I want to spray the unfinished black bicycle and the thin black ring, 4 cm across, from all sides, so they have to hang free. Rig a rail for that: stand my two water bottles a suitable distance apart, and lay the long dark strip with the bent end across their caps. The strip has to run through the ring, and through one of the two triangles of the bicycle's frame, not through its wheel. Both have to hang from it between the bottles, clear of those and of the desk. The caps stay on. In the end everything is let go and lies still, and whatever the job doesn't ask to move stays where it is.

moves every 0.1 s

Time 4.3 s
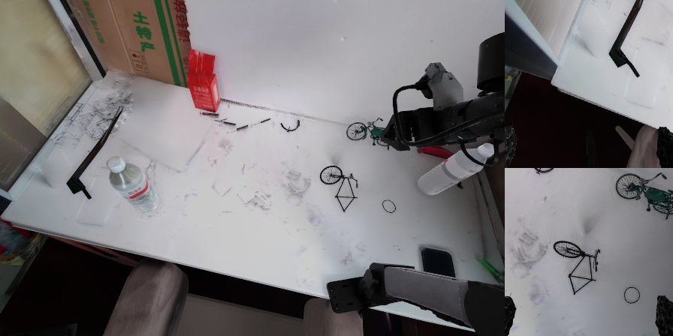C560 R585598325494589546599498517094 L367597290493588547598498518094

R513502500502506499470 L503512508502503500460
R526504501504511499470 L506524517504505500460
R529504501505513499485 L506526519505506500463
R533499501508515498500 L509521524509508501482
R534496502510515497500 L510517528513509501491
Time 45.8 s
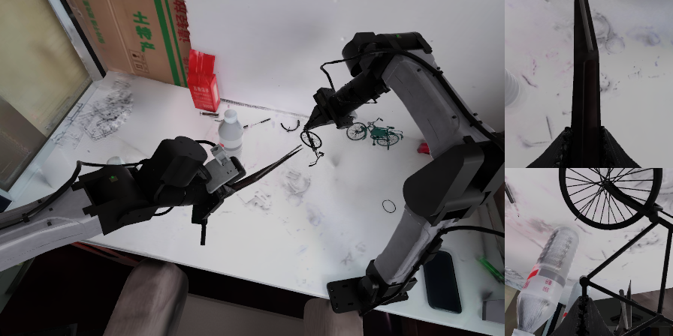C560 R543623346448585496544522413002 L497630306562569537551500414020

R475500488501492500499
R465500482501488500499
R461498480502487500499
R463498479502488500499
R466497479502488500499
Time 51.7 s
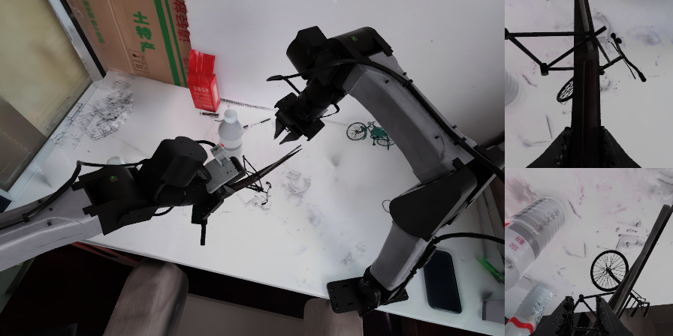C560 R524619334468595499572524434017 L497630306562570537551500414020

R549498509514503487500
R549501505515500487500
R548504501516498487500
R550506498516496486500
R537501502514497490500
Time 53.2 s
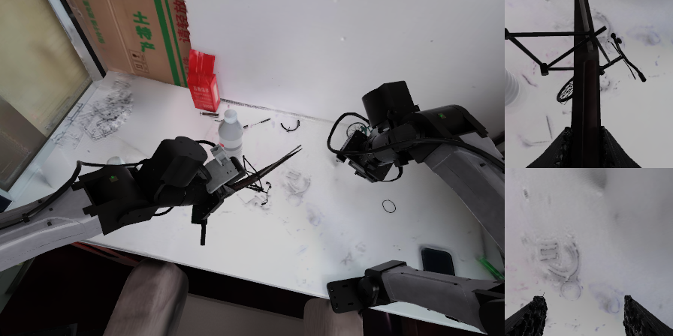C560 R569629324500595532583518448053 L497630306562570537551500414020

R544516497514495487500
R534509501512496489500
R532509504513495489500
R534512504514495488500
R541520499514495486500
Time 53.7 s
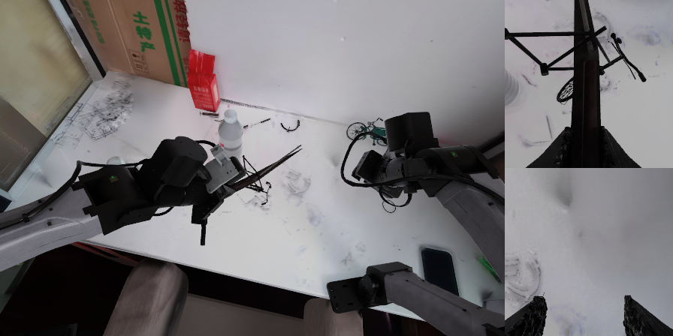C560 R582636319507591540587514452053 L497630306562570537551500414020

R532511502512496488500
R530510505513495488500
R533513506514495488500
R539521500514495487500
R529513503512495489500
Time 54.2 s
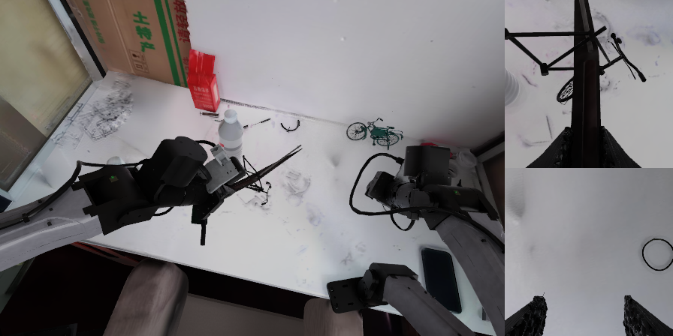C560 R596646314517586548588508454053 L497630306562570537551500414020

R526511507513492489500
R528512507514492489500
R533518503514493489500
R525511505513492490500
R520506509513491490500
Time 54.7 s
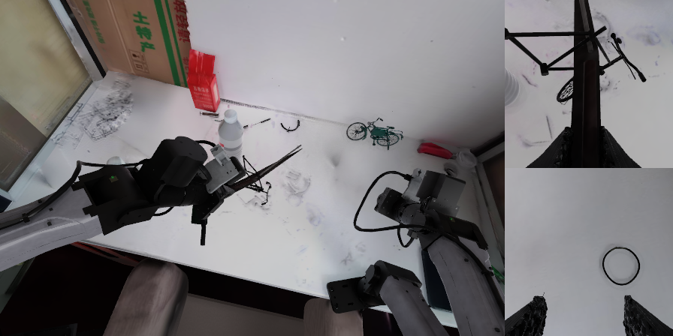C560 R606654311522582553589504456053 L497630306562570537551500414020

R518502511513491490500
R518503509512492491500
R516502508511493491500
R513499509510493492500
R511498509510493492500
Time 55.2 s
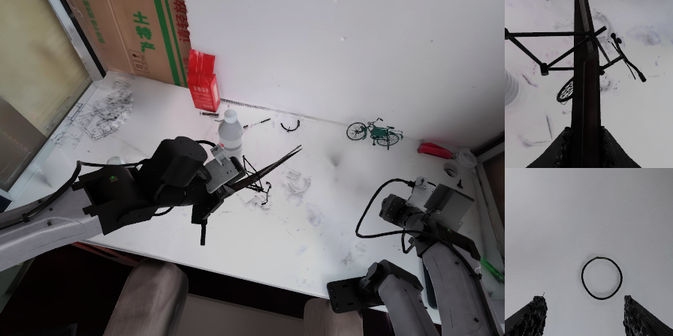C560 R612659310524576560592502460053 L497630306562570537551500414020

R510498509509494493500
R509500507508495493500
R507499507507496494500
R507500506506496495500
R508501505506497495500
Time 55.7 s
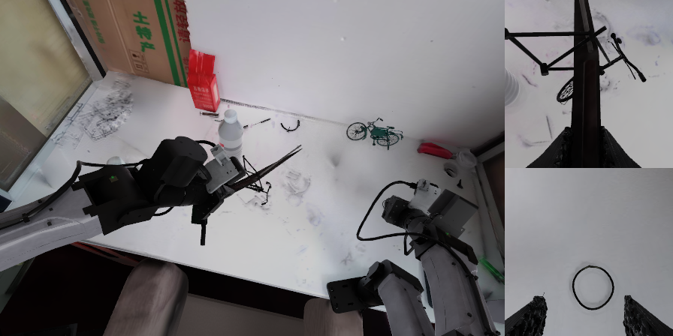C560 R615659311525572564593501463053 L497630306562570537551500414020

R507500505506497495500
R504499505505497495500
R503498506505497496500
R503498505505498496500
R503499505504498497500
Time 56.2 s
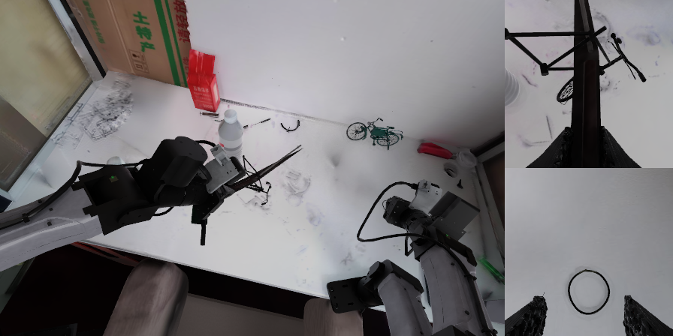C560 R615659311525571566593500464053 L497630306562570537551500414020

R503499504504498497500
R503498504504499497500
R502497504503499497500
R502497503
R501498502
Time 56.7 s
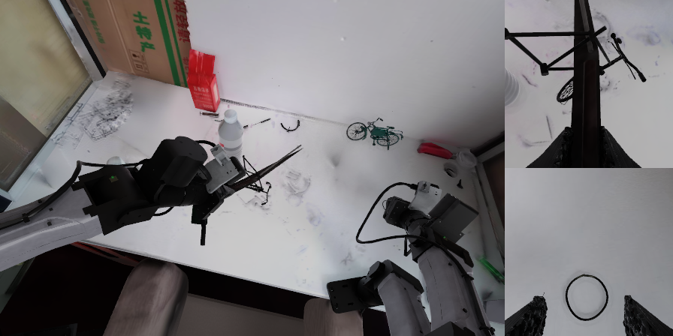C560 R616659312526568568594499465053 L497630306562570537551500414020

hold
hold
hold
hold
R501510501
R502518503
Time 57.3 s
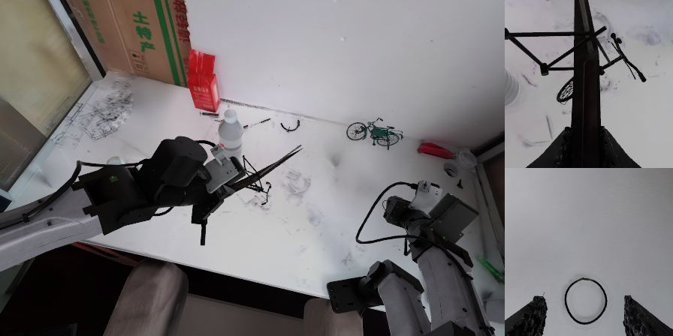C560 R617660312526568568594498465053 L497630306562570537551500414020

R503522504500501501500
R504517505
R506507508504502498500
R507501509505502497500
R506502508504502498500
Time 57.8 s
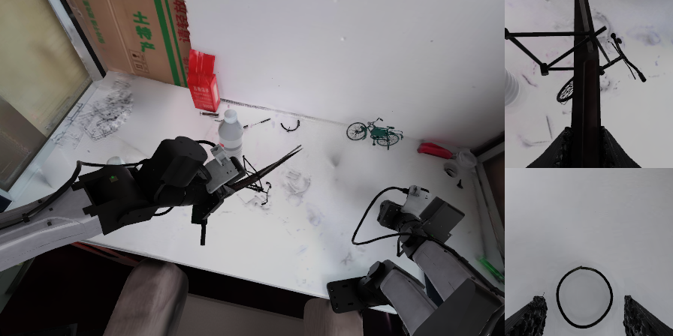C560 R617669313525571566594499465053 L497630306562570537551500414020

R504504506503502499500
R503505505503502499500
R503505505502502499500
R502506503
R500506500
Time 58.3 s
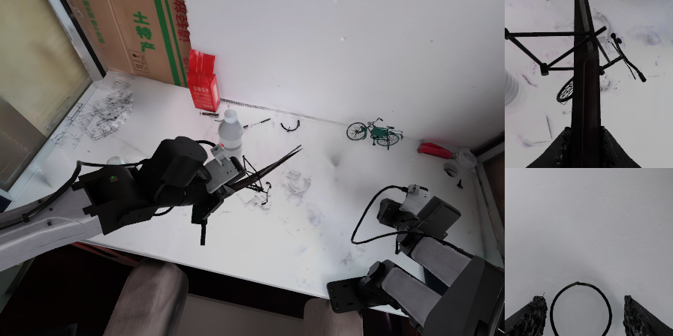C560 R618670315526568569594498466053 L497630306562570537551500414020

R499506498
R498506496498502502500
R498506496498502502500
R498506496498502502500
R498506495498502502500
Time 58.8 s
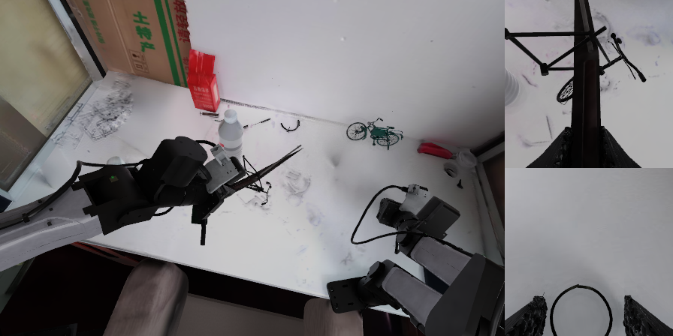C560 R618670315527567569594498466053 L497630306562570537551500414020

R498506496498502502500
R498506496498502502500
R498506496497501501500
R498506496497501501500
R498506496
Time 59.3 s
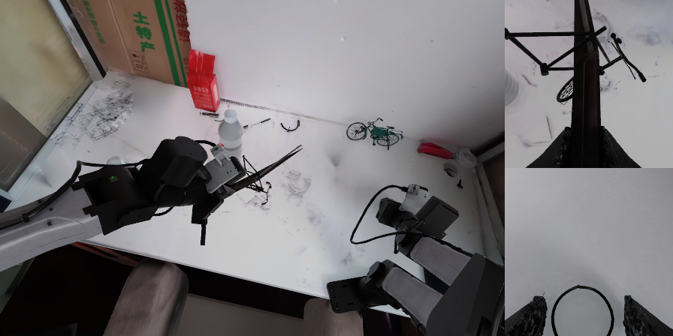C560 R618670316527567569594499465053 L497630306562569537551500414020

R498506496
R498505496
R499505496
R499505496497500501495
R498505496497500501495
R499505496498500501492
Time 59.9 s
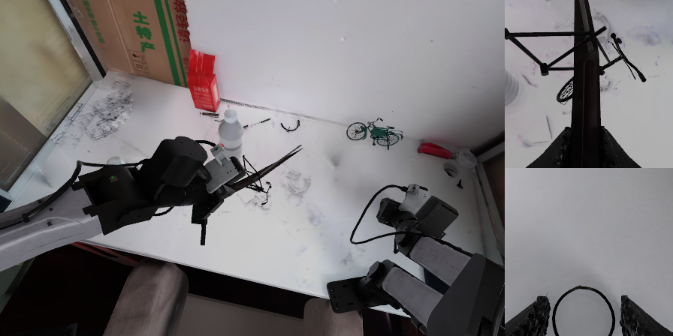C560 R618670316527567569593499464049 L497630306562569537551500414020

R499505496498500501492
R500505495498500501492
R500504496498500501492
R499503497498500500492
R499503497498500500492
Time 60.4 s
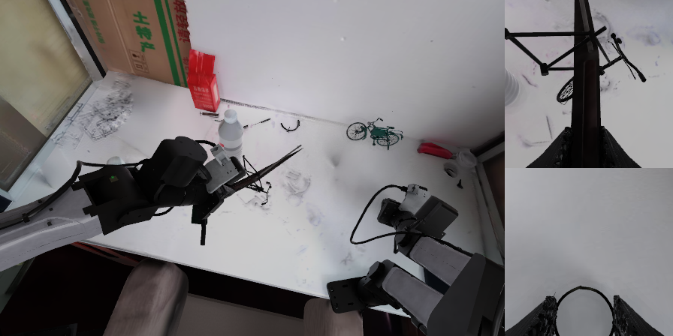C560 R618670316527567570594499465039 L497630306562569537551500414020

R500503497498500500495
R500504496498501501495
R499494497498500501506
R499484497
R499467496
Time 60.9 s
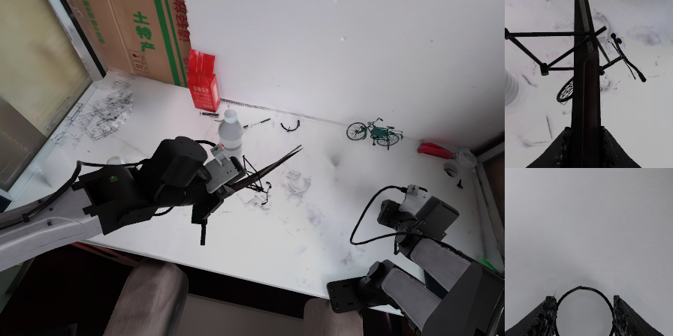C560 R617670314526570567594499465039 L497630306562569537551500414020

R501450500
R504452506503500498500
R507460511506500497500
R506474511506500497500
R508474514508499496500
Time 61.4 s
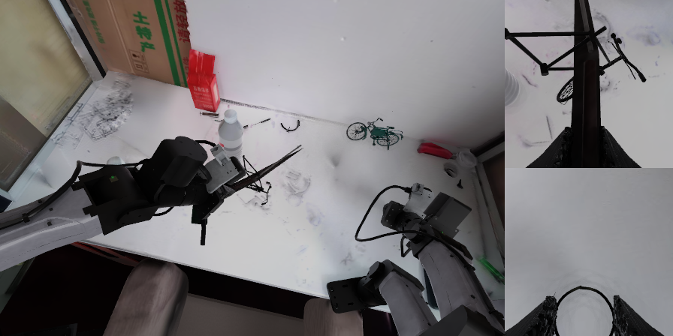C560 R615666310523576560593501464039 L497630306562569537551500414020

R511469519511499494500
R512467521513499493500
R512468521513499493500
R510473517511499493500
R508480514509499495500
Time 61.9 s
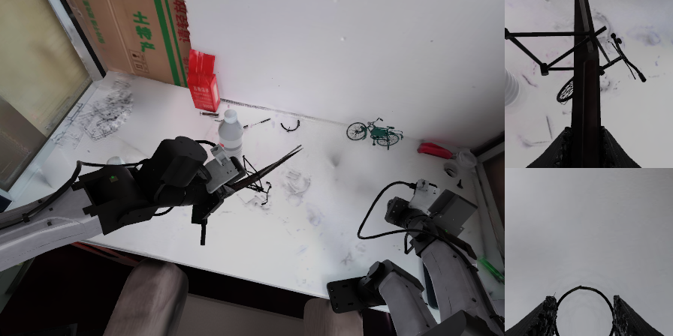C560 R617661312525573564593499464039 L497630306562569537551500414020

R505486510507499497500
R502492507504499498500
R500496505
R499498503
R499499502
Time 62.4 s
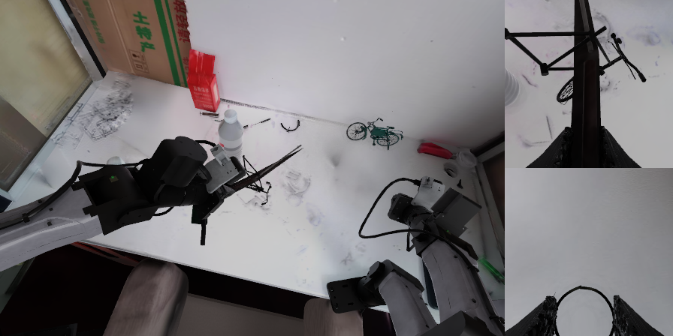C560 R618658314527569567593498464039 L497630306562569537551500414020

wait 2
R499502499
R499502499
R499502499
R499502499
R499502499
R499502499
R499502499
R497501501500500502500
R493498506501499506500
R485494513502498511500
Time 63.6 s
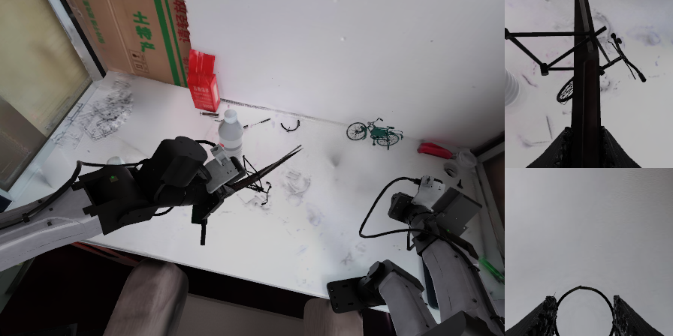C560 R618657315526568568594500465039 L497630306562569537551500414020

R475490522503497519500
R465488527502497526500
R455487529499497534500
R446487529496497539500
R438486528492498544500
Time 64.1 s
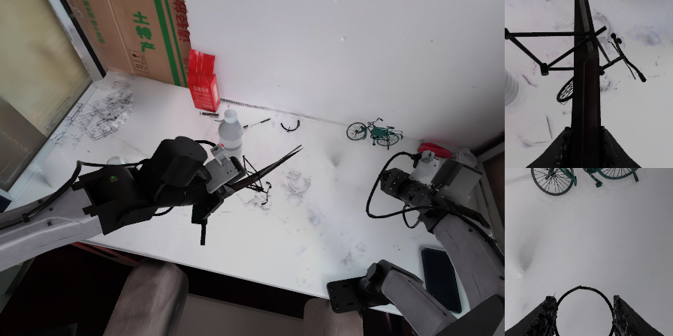C560 R604648330499568573592529474039 L497630306562569537551500414020

R432486524488498547500
R427486520482498548500
R424486515477499548500
R422487509473499547500
R423489502469499544500
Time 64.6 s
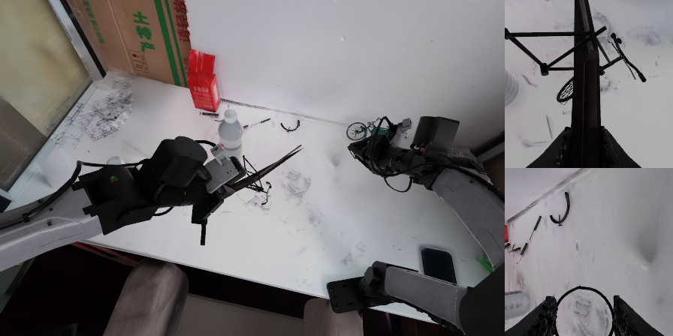C560 R577637343458568560569567473039 L497630306562569537551500414020

R427490497466500540500
R432491493464500535500
R440492490465500530500
R450495487467500525500
R462499485471500520500
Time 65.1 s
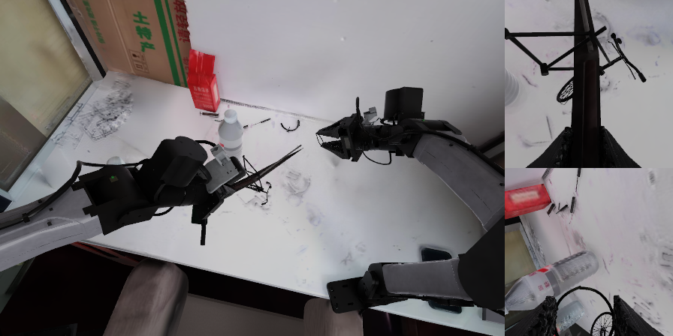C560 R554631345432562538544577454039 L497630306562569537551500414020

R474503485476501514500
R485506486481501509500
R492507487485501505500
R495508489488500504500
R496508489490500503500
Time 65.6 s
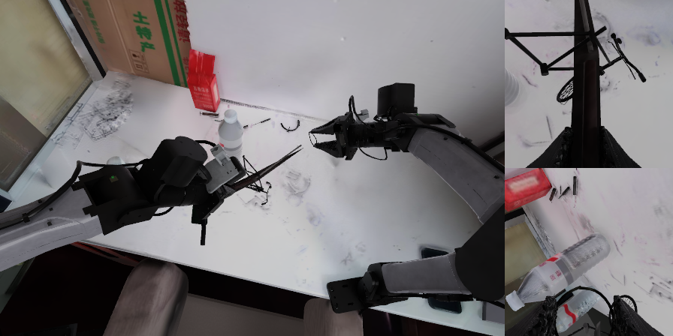C560 R549629344427560532538575446039 L497630306562569537551500414020

R496509490490500502500
R497509490490500502500
R497508491492500502500
R498505494495500501500
R498502496
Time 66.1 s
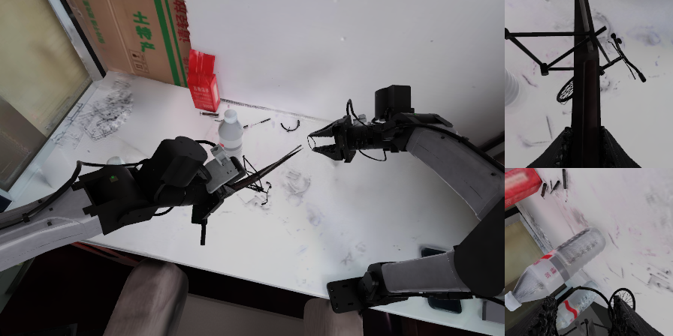C560 R549631342426561528536571440039 L497630306562569537551500414020

R499501498
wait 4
R499502502
R498504505
R498504505
R498505507
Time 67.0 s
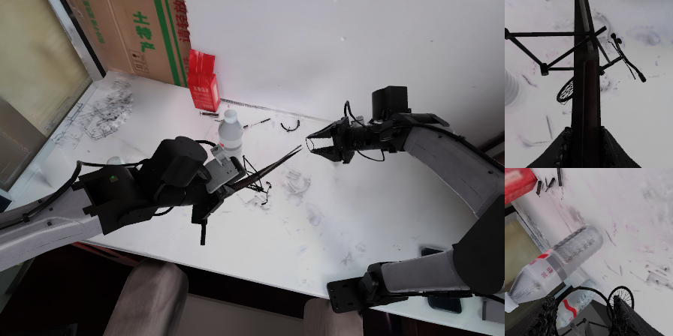C560 R548632342426562526536570438039 L497630306562569537551500414020

R498504510
R498502510
R499500510503500500500
R500497509504500500500
R500496509505500500500
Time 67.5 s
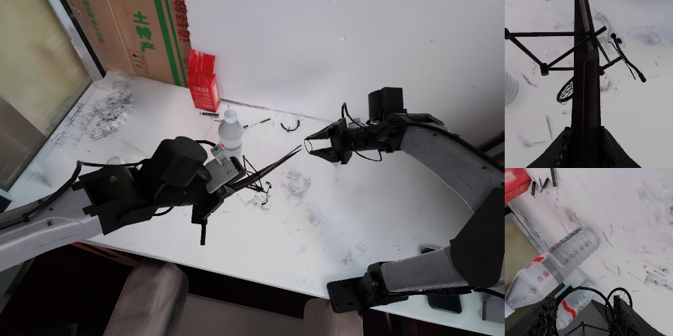C560 R547634342426562524536568436039 L497630306562569537551500414020

R500495509505500500500
R500495509505500500500
R500496508504500500500
R500497506503500500500
R501499503
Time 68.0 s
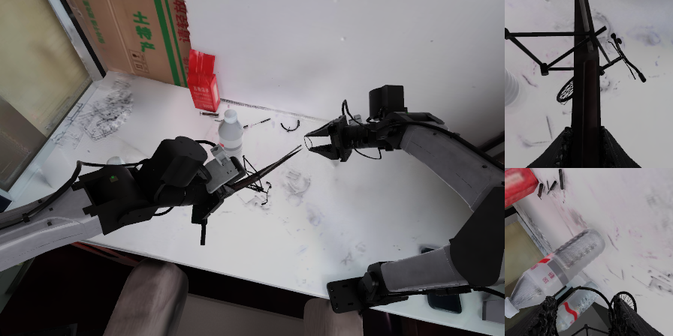C560 R547633344426561527536570439039 L497630306562569537551500414020

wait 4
R502499497
R502497495
R503496493
R503496493
R502496492
R502496492
R502496492
R502496492
R502496492
R502497492
R502497493
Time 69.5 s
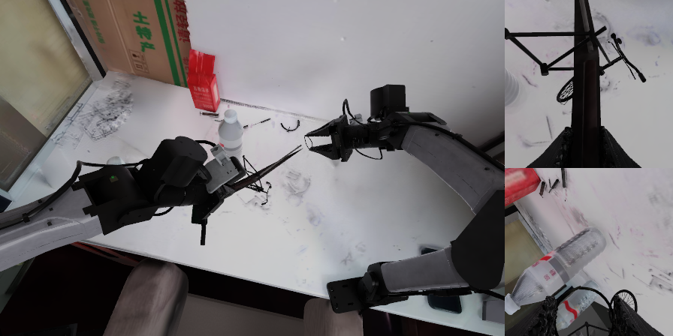C560 R547632343426561527537571440039 L497630306562569537551500414020

R502500495
R502503497
R501504498
R500504499
R500504499
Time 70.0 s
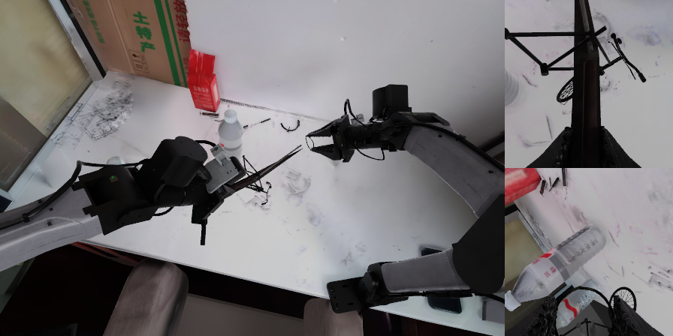C560 R548631342426561527537571440039 L497630306562569537551500414020

R500503499
R500502500
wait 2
R489501496500497500500
R479501491500493500500
R470501486500490500500
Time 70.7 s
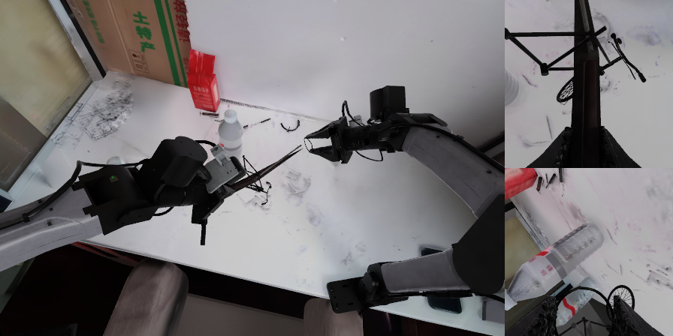C560 R545632341425561524538571440039 L497630306562569537551500414020

R464500483500488500500
R465500482500488500500
R467500482500489500500
R469500481500489500500
R471500482500490500500
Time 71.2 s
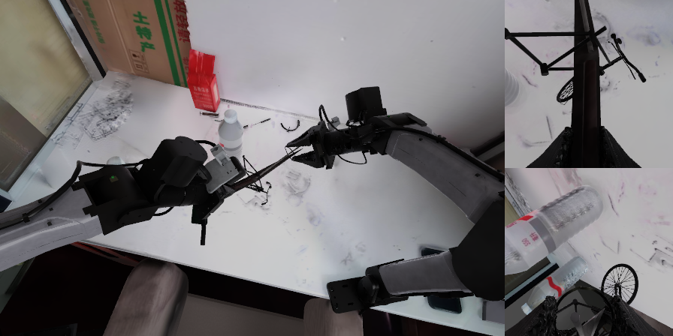C560 R533632334422561513547571447039 L497630306562569537551500414020

R477500485500492500500
R481500488500493500500
R484500489500494500500
R485500490500495500500
R486500490500495500500
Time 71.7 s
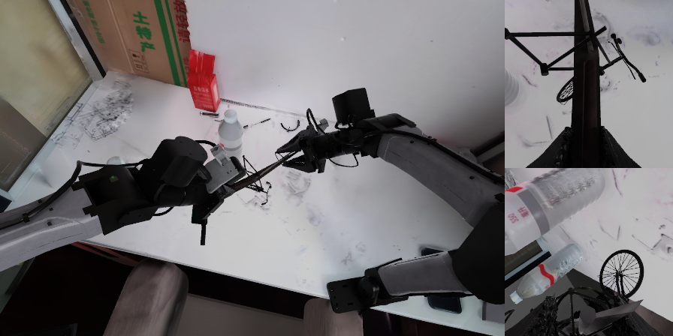C560 R527632329421561507551571451039 L497630306562569537551500414020

R487500491500496500500
R488500492500496500500
R492503493
R495505495
R497506496
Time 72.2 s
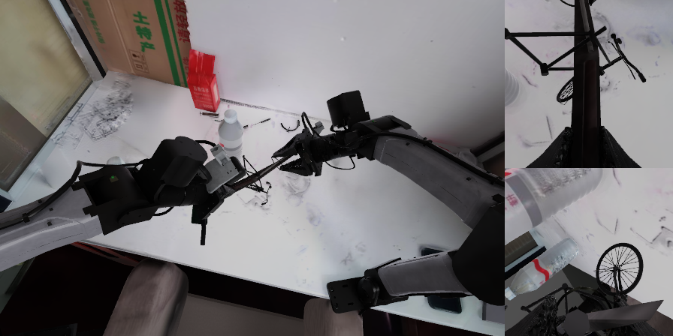C560 R525633327421562503553570451039 L497630306562569537551500414020

R496503498
R495499499
R495498501503499501500
R495498501503499501500
R495497501503499501500
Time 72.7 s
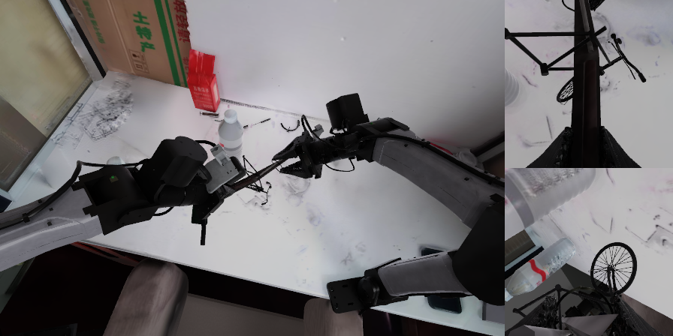C560 R525635326422562503553569451039 L497630306562569537551500414020

R495496501503499501500
R496496501
R498497502
R499498501
hold
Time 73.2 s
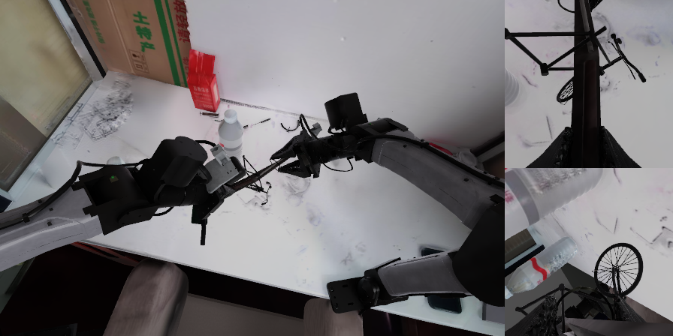C560 R524634327421561503553571453039 L497630306562569537551500414020

hold
hold
hold
hold
R500501500500500500516
R500501500500500500516
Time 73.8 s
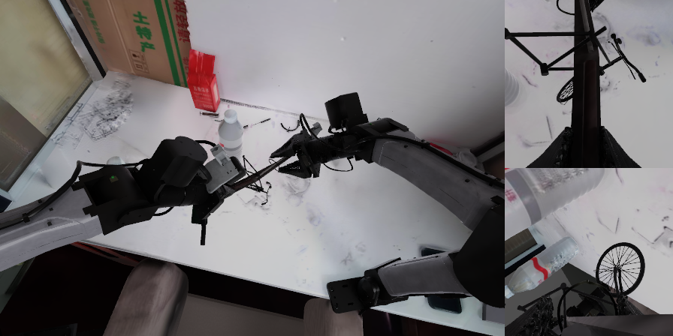C560 R524634327421561504553571453045 L497630306562569537551500414020

R501501500500500500510
hold
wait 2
R512493502
R524486503
R534479503
